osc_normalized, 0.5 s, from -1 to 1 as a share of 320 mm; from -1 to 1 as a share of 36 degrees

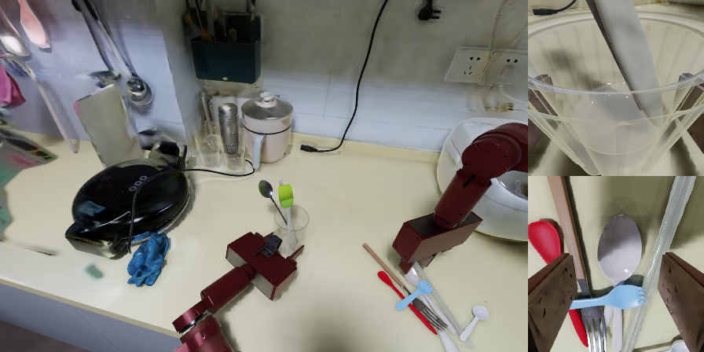R 705 -326 52, 1 -1 -100, 32 -95 1, 45. L 777 -53 24, 72 -65 -26, -67 -74 -1, 66. Base. Camera 396 3 550, 77 1 -63, 1 -100 0

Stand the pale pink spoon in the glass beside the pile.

[0.008, -0.003, -0.068, 0.002, 0.008, -0.016, 0.04, 0.000, 0.000, 0.000, 0.000, 0.000, 0.000, -0.37, 0.000, 0.000, 0.000]
